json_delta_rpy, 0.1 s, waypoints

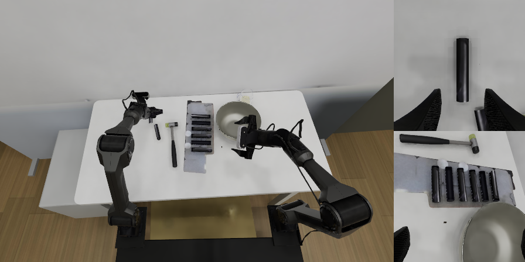R 282 -123 220, 44 58 -69, 89 -15 43, 99. L 500 273 74, 49 3 -87, 5 -100 0, 44. Camera -131 38 1007, 49 -1 -87, -3 -100 -1

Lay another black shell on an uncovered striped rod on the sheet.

{"right": {"position": {"x": 0.1, "y": -0.7, "z": -0.2}, "rotation": {"roll": -0.3, "pitch": -0.2, "yaw": -0.4}, "grip": 1.00}, "left": {"position": {"x": 8.9, "y": 0.3, "z": -11.4}, "rotation": {"roll": 0.1, "pitch": -0.5, "yaw": 0.1}, "grip": 0.45}}
